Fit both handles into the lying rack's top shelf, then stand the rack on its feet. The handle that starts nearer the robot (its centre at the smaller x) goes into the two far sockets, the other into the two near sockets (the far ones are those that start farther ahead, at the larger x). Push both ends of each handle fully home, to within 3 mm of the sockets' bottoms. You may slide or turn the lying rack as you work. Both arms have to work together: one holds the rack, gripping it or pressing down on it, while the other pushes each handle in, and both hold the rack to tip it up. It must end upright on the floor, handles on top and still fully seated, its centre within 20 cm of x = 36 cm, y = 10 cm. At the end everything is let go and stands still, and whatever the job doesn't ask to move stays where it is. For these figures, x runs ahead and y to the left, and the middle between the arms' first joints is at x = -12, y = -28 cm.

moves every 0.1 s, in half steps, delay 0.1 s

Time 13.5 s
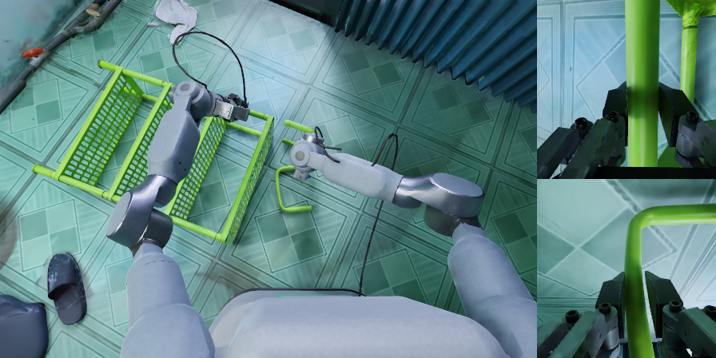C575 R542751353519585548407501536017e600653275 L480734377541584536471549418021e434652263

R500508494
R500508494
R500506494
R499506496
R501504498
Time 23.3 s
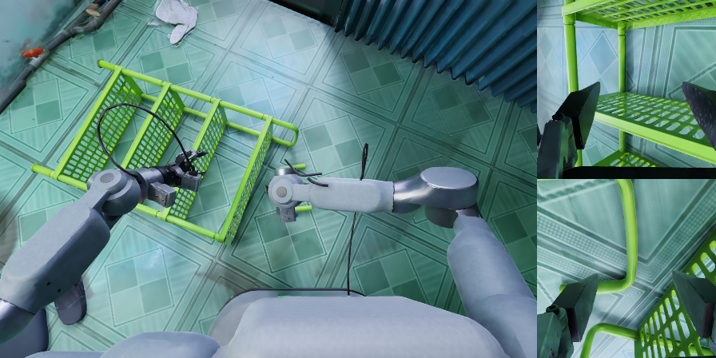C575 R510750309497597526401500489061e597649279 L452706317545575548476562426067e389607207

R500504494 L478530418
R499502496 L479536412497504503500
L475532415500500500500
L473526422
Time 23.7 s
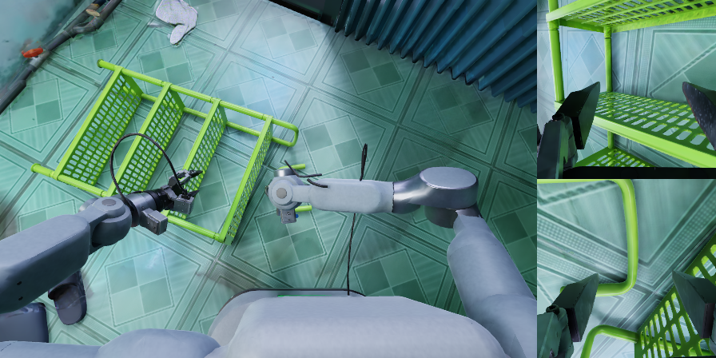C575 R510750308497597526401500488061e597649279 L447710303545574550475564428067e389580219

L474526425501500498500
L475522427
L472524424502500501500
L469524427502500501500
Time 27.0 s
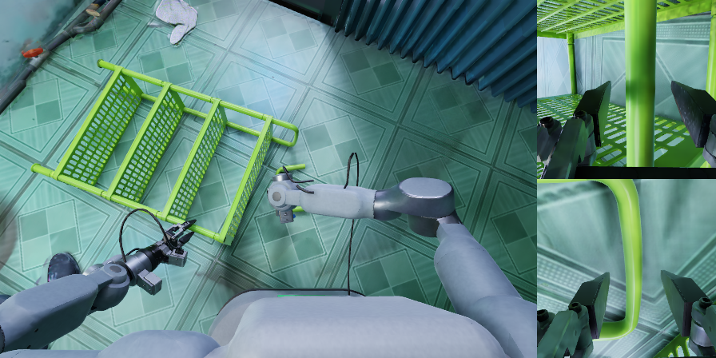C575 R509772311496597526401500487043e589656275 L441733273547569555477570432048e387593211

R504510506498502499460 L501502509500500500460
R501502503500502500469 L496500505500500500464
R499500502500502500484 L499500504500500500479
R501500503500502500484 L499500504500498500478
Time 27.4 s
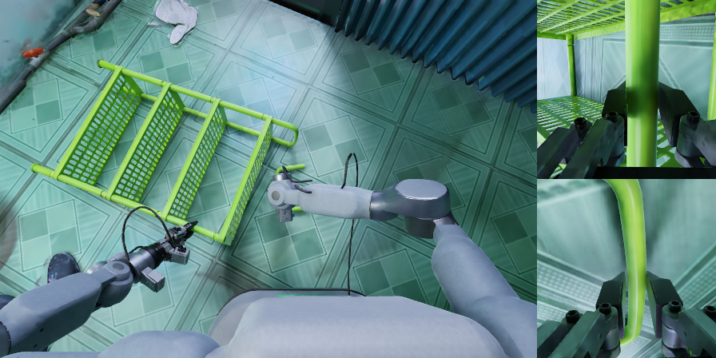C575 R509774311497597526401500487017e588657274 L442734274548569555477570432022e387596209

R501500503500500500484 L499500504502498501478
R501476503
R501458503
R496462505
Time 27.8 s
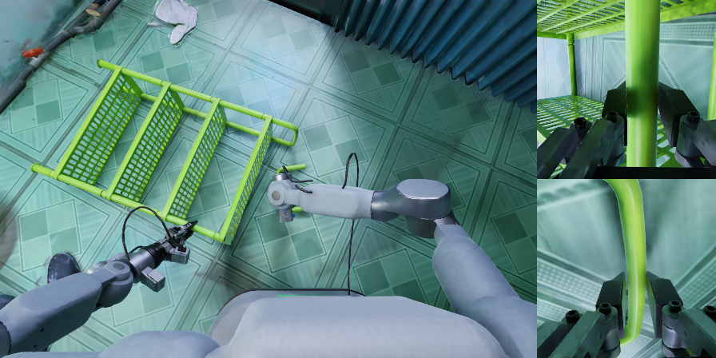C575 R510772311498597525401501488017e589656274 L442734274547569555477570432022e387596209

R494466504e514500497
R499468502e515502495
R496468501
R496472501
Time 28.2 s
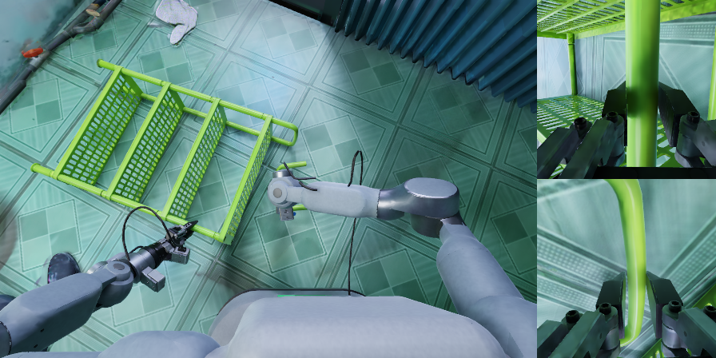C575 R510766311497597525401501488017e592655275 L442734274547568556478570432022e387596209

R497476503
R498480506
R499484504
R501484504
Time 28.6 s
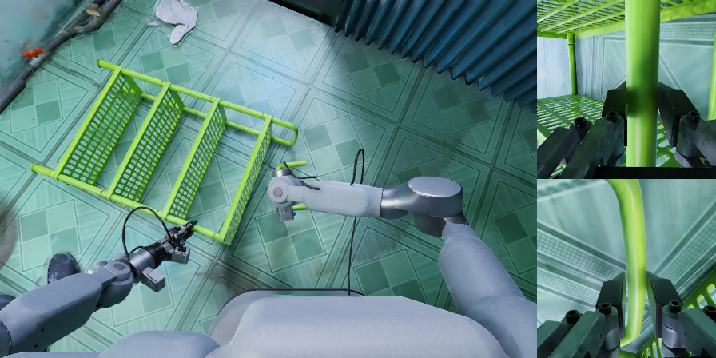C575 R509762311497597525401500487017e593655275 L442734274547568556478570433022e387596209

R501484504
R498482506
R499486504e504504495
R499492504e505506493
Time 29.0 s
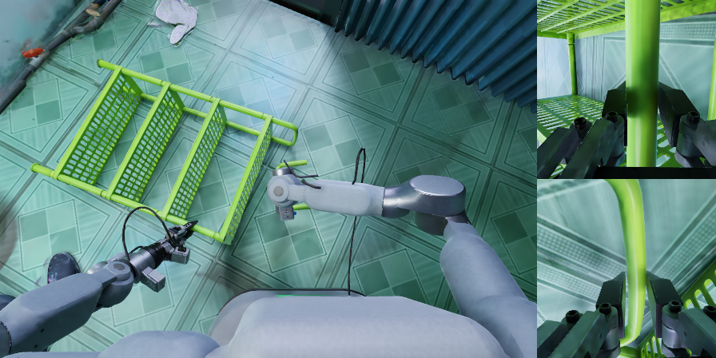C575 R509760311497597525401500487017e594654276 L442734274547568556478570433022e387596209

hold
hold
R501498504
R501498504
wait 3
R527500489500490500490
R555502477500480500490
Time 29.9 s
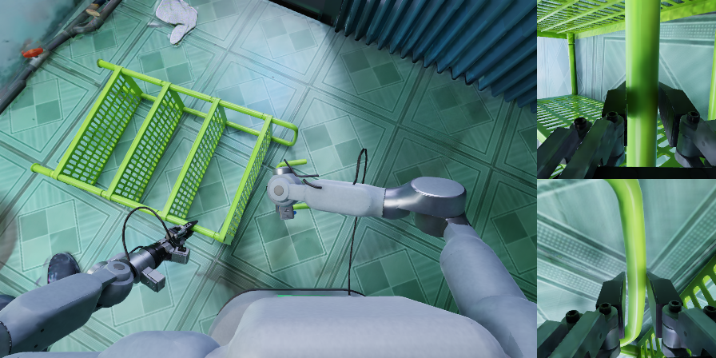C575 R510759311496597525401500486017e596654275 L442734274547568556478570433022e387596209

R571504468498474499490
R567506460498472499490
R567504462500472500490
R565506460498472499490
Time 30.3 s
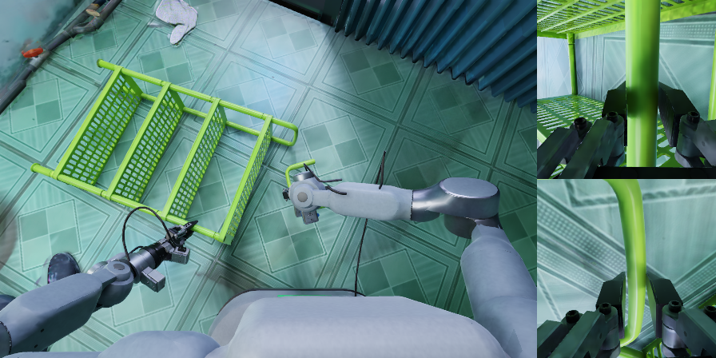C575 R523759307492597525405499470017e610650273 L442734274547568556478570433022e387596209

R565504460498472499490
R567504460499472497490e567472479
R570506459499472497490e564472476
R567508456498474499490
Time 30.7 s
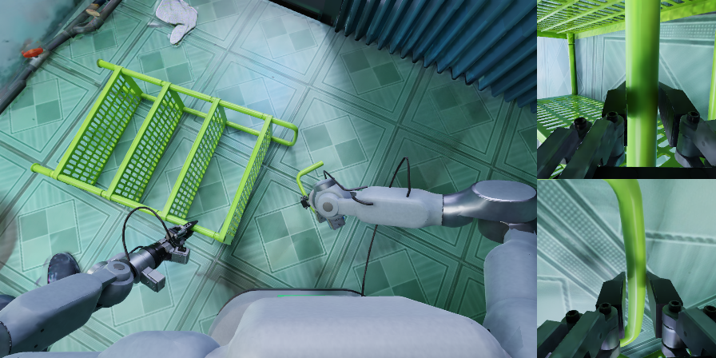C575 R538759301487596523413500450017e625643270 L442734274547568556478570433022e387596209

R569508455498474499490
R568506459498474499490
R570506459496474499490
R572506458496472499490
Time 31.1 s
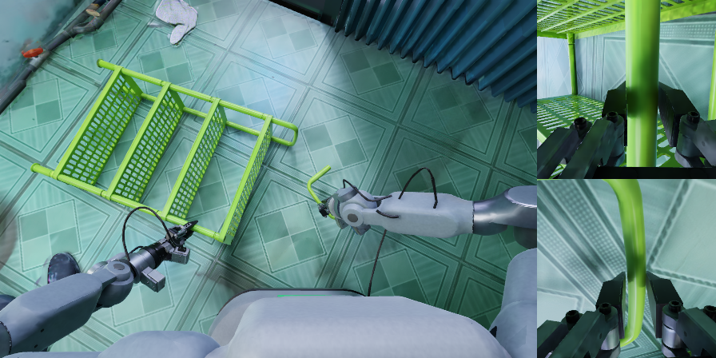C575 R549760296483596521422500437017e635636266 L442734274547568556478570433022e387596209

R572506460498474499490
R572508458499474497490
R571508457498474499490e533454491
R571508457496474499490e529454489
